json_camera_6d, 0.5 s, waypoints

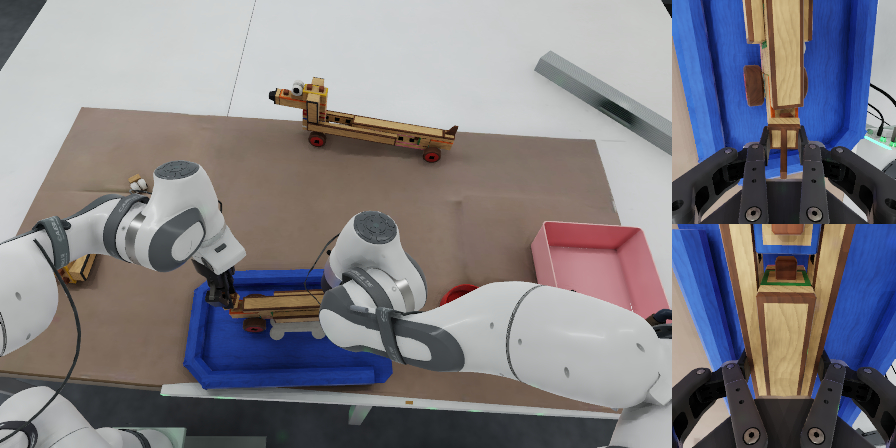R -21 179 946, -23 51 83, 5 86 -51, 64. L -230 159 916, 7 72 69, -1 69 -72, 31. Camera 975, 2 -51 -86
{"right": {"position": [-0.021, 0.179, 0.946], "rotation": [0.972, 0.073, 0.224, 0.053, 0.859, -0.510], "gripper": 0.064}, "left": {"position": [-0.230, 0.159, 0.916], "rotation": [0.998, -0.042, -0.055, -0.011, 0.690, -0.723], "gripper": 0.031}}

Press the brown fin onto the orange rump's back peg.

{"right": {"position": [-0.019, 0.182, 0.947], "rotation": [0.972, 0.078, 0.220, 0.048, 0.856, -0.514], "gripper": 0.025}, "left": {"position": [-0.216, 0.161, 0.918], "rotation": [0.998, -0.038, -0.052, -0.011, 0.689, -0.725], "gripper": 0.000}}
